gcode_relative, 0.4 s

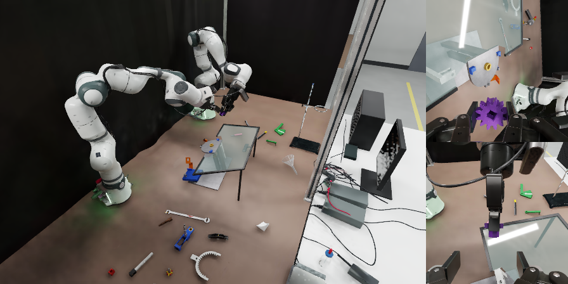R 330 30 409, 11 73 -67, 99 -14 1, 75. L 350 123 349, -12 -79 -60, -13 -59 80, 41. Camera 954 -1103 1122, -39 70 -60, 88 48 0

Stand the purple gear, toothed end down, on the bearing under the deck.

T1 G91 G1 X0.3 Y-0.4 Z0.0 A0.0 B0.0 C0.0 S75.1
T2 G91 G1 X-7.2 Y-18.4 Z9.7 A-1.7 B0.6 C0.5 S0.1
